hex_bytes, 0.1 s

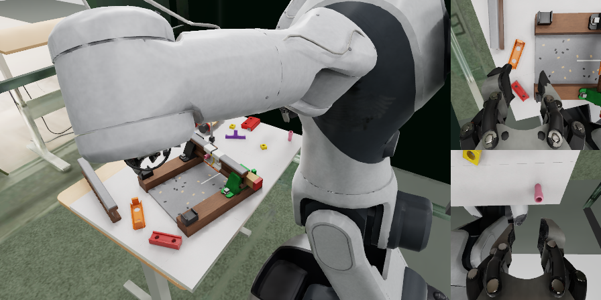R 256 580 991, 21 97 -15, 58 0 82, 37. L -214 482 592, -33 87 37, 75 0 67, 37. Camera 698, 0 60 80, 100 0 0

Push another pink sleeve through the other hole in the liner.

81F82E856800800800B4E800800800800800800B11
